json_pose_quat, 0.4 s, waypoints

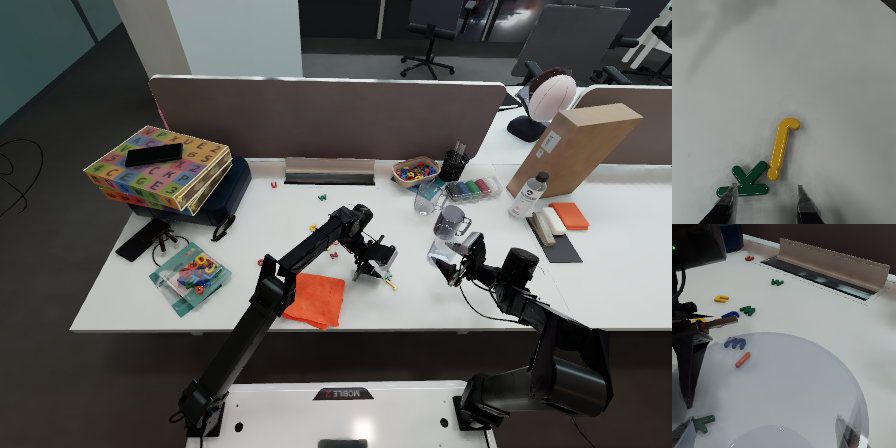R 357 -283 143, 70 68 -22, 69 -72 -1, 65. L 351 -134 38, -34 -64 -69, -82 56 -12, 26. Camera -78 34 817, 62 -3 -79, -2 -100 3
{"right": {"position": [0.357, -0.283, 0.143], "rotation": [0.236, -0.727, -0.289, -0.577], "gripper": 0.065}, "left": {"position": [0.351, -0.134, 0.038], "rotation": [0.319, 0.406, -0.824, 0.232], "gripper": 0.026}}

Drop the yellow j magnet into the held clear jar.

{"right": {"rotation": [0.235, -0.728, -0.288, -0.576], "gripper": 0.024}, "left": {"position": [0.338, -0.147, 0.032], "rotation": [0.311, 0.414, -0.829, 0.212]}}
